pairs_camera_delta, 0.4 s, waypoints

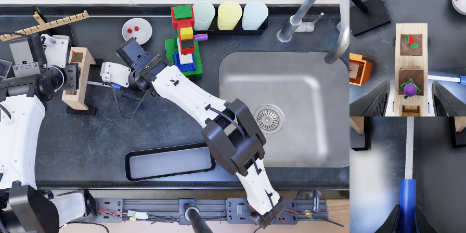R -150 -89 879, -48 11 87, 15 -97 21, 16. L -289 -125 793, 4 -31 95, 99 10 -1, 48. Camera 885, 0 -24 -97

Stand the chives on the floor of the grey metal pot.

R: position x=+0 y=+0 z=+0 grip=-16 | L: position x=+3 y=-2 z=+16 rotation rx=-0.7 ry=+0.5 rz=-0.8 grip=+1
